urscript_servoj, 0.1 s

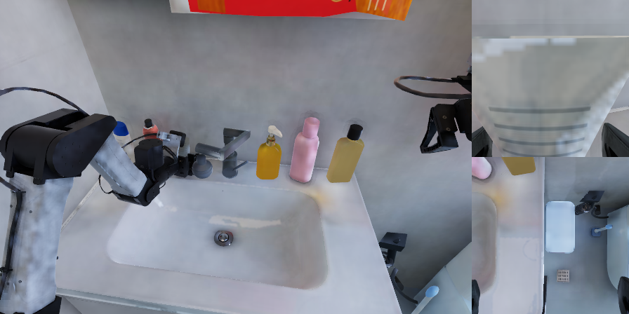R joints -13 78 97 -84 -5 -11, 278 -360 307, 44 -1 -90, -2 -100 0, 98. L joints -11 129 55 59 3 1, 532 194 55, 94 -25 -25, -25 -97 0, 76. Camera -79 -21 554, 77 7 -63, 8 -100 0
servoj([-0.2319, 1.3643, 1.6984, -1.4584, -0.0898, -0.1930]) # right
rq_move(0) # right
servoj([-0.1946, 2.2458, 0.9539, 1.0382, 0.0593, 0.0115]) # left
rq_move(58) # left

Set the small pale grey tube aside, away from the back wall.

rq_move(165) # left
